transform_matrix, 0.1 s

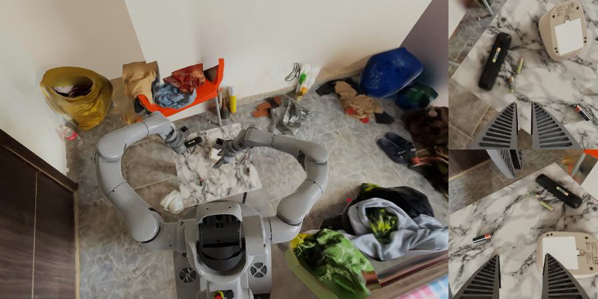R 486 0 106, 13 42 -90, 94 -34 -2, 72. L 536 186 117, 12 -12 -99, -70 -71 0, 24. Camera -164 -7 1408, 48 -3 -87, -6 -100 -1
right matrix: 0.315 0.939 0.134 0.486 0.839 -0.342 0.423 0.000 0.444 -0.021 -0.896 0.106; gripper: 0.072
left matrix: 0.700 -0.704 0.117 0.536 -0.695 -0.710 -0.117 0.186 0.165 0.000 -0.986 0.117; gripper: 0.024

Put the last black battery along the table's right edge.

right matrix: 0.252 0.961 0.111 0.462 0.855 -0.275 0.440 0.028 0.453 -0.016 -0.891 0.096; gripper: 0.073
left matrix: 0.701 -0.704 0.118 0.536 -0.694 -0.711 -0.117 0.186 0.166 0.000 -0.986 0.117; gripper: 0.026
